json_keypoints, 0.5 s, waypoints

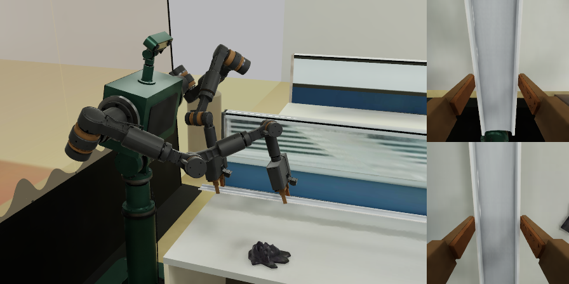R 624 -9 111, 29 0 -96, 1 -100 1, 46. L 367 -16 112, 17 2 -99, 1 -100 -1, 46. Base. Camera 952 -1669 939, -33 88 -34, 94 35 0
{"right": {"points": [589.1, -8.3, 226.2, 623.6, 24.3, 111.2, 624.3, -41.4, 111.6]}, "left": {"points": [346.6, -17.8, 230.5, 367.4, -48.7, 111.8, 366.8, 17.1, 112.8]}, "base": [0.0, 0.0, 0.000]}

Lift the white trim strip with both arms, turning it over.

{"right": {"points": [590.6, -8.5, 247.7, 625.7, 1.2, 132.9, 625.8, -19.1, 133.0]}, "left": {"points": [348.1, -17.3, 251.4, 368.9, -25.5, 133.1, 368.8, -5.4, 133.4]}, "base": [-0.2, 0.1, 0.000]}
